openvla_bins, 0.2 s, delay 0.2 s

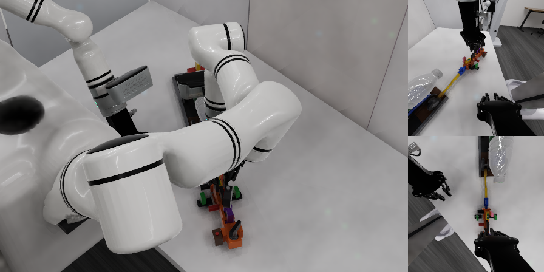R 34 98 1133, 3 78 63, 97 -17 17, 14. L -134 68 1220, 38 87 32, -70 49 -52, 16. Camera 1012, 0 -66 -75

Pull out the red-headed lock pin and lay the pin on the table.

125 122 121 132 101 103 57 135 118 123 111 102 115 67
